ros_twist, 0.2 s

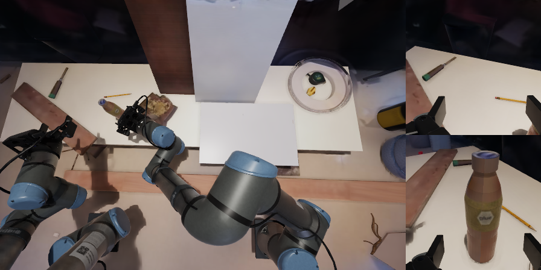R 545 316 129, 41 81 -42, 89 -45 0, 88. L 473 488 263, 84 32 -43, 36 -93 0, 87. Camera 310 -87 842, 21 3 -98, 3 -100 -2

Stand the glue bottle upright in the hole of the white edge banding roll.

right_twist: {linear: {x: 0.030, y: 0.036, z: -0.007}, angular: {x: 0.00, y: 0.00, z: 0.00}}
right_gripper: {position: 0.088}
left_twist: {linear: {x: 0.000, y: 0.000, z: 0.000}, angular: {x: 0.00, y: 0.00, z: 0.00}}
left_gripper: {position: 0.087}
